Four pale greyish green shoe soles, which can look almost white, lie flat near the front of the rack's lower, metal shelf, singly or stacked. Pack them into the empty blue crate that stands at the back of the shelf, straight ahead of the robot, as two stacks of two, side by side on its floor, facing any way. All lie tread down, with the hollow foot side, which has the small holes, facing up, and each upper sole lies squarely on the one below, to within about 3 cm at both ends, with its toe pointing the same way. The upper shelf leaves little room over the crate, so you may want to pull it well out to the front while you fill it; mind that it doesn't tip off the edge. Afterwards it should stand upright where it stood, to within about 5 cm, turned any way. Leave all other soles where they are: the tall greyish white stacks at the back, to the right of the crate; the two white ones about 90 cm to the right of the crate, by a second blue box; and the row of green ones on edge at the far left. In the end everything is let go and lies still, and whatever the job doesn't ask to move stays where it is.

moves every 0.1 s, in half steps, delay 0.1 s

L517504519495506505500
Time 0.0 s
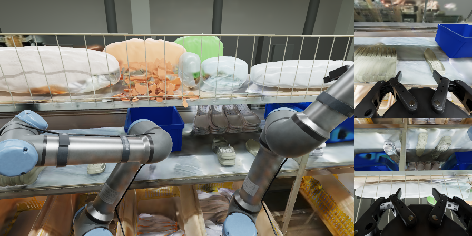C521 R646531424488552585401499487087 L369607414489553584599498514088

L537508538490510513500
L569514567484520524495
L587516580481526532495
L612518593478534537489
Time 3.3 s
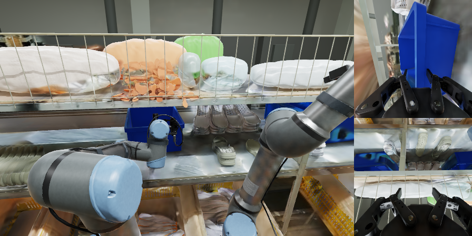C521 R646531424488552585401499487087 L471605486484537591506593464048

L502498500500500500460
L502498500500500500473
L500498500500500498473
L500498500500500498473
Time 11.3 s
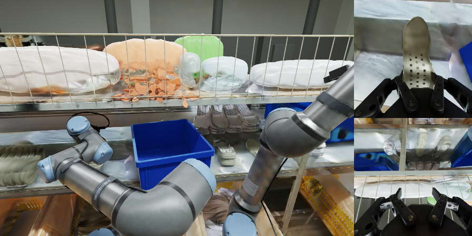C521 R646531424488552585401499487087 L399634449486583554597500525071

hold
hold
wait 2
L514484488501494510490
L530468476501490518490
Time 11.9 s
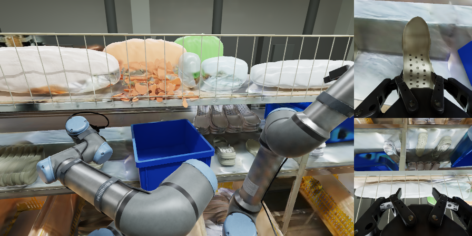C521 R646531424488552585401499487087 L400633448486583554597500525071

L557440456505482531490
L571426442509480534490
L587408430517480537490
L590402426519484533490
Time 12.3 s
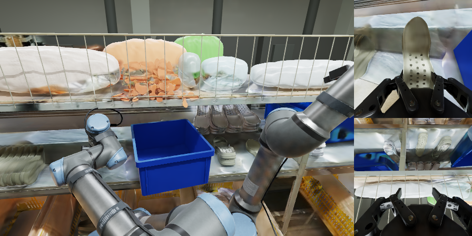C521 R646531424488552585401499487087 L410623440465576555592516535071

L597398433523494524490
L598396440522500515490
L603400457519510505490
L606406469516516498490
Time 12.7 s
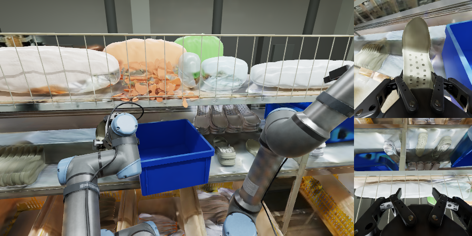C521 R646531424488552585401499487087 L427605428453563563588524541071

L607424490513522492490
L607436498510522487490
L612460510506522485490
L613476513503520482490
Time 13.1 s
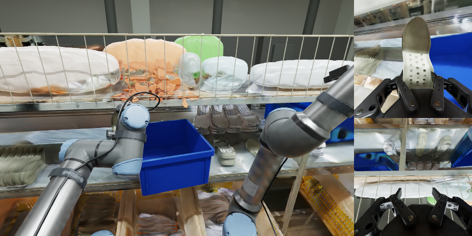C521 R646531424488552585401499487087 L447591426465559573594516531071

L610510518499518482490
L605528518497516481490
L595562524490512482490
L589582527486510484490
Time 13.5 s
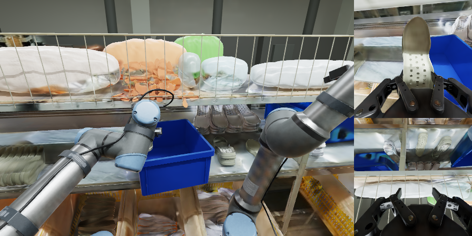C521 R646531424488552585401499487087 L466593429481563575598505521071

L571608539476502486490
L556620545471498488490
L527632550463490488490
L507636552459488490490
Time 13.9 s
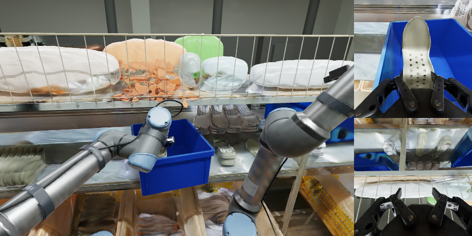C521 R646531424488552585401499487087 L480615437488577563598499519071

L484626542459486492490
L475616533465488493490
L477582517478492497490
L489558508490496499490
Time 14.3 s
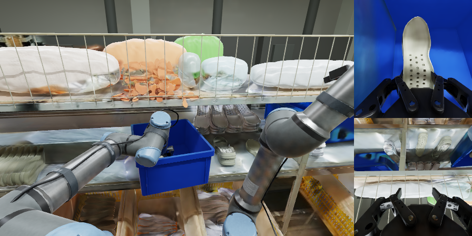C521 R646531424488552585401499487087 L477634443488589545596500527071

L498524502498500500517
L500512502500500500517
L500500502500500500517
L500500500500500500510
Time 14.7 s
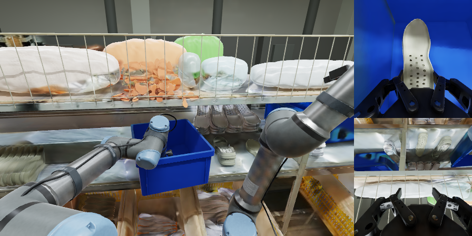C521 R646531424488552585401499487087 L476640444488590542596500527083

hold
hold
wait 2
L503480492
L506462485
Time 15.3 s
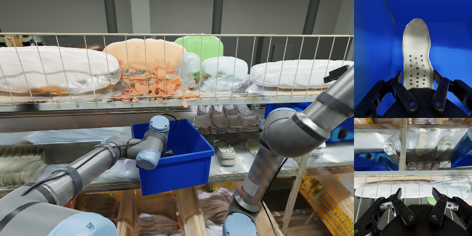C521 R646531424488552585401499487087 L476640444488590542596500527088

R498502502500498500500 L509436477
R496506501500494498500 L512428473502500500500
R473530508508472489500 L522422475512504502500
R452552511513450482500 L533424479520506503500
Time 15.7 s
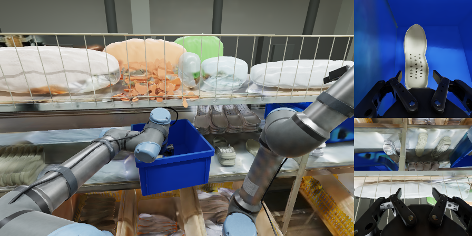C521 R645532424486551585401500484087 L477629439488590543596500527088

R429576516520430473500 L534424477528510504500
R423582515521424469500 L528422474530510504500
R421590513527420466500 L515422468529508506500
R426588509527422466500 L507426465527506506500
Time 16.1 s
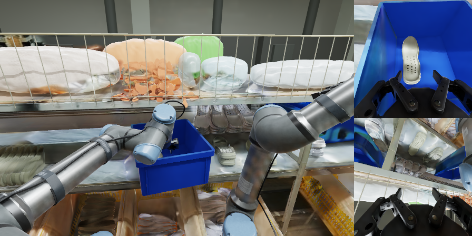C521 R634545426459546579418519446087 L483615435488581557598499521088

R430590506532424464500 L499420465525506506500
R430592506534424463500 L497412465526506504500
R432596506538424463500 L492406471522504503500
R436598507540424463500 L490404472520502503500
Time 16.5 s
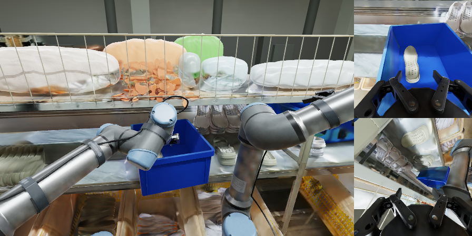C521 R621562428434544562459547422087 L483601429488571570598499517088

R442600512542428462500 L487402476518500503500
R445600516544428460500 L487400476518500501500
R452602525545432458500 L485398478516500500500
R459604532547432458500 L485396478516500500500
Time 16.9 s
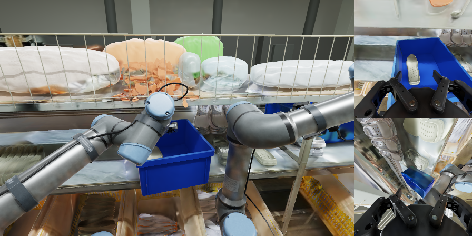C521 R611580430422548540509572431087 L481583424488562577599499517088

R469606544545440454500 L487400480514498500500
R478604551544444450500 L487404480514498500500
R493602558539454443500 L486414484512500500500
R505598559537460441500 L488416484512500500500
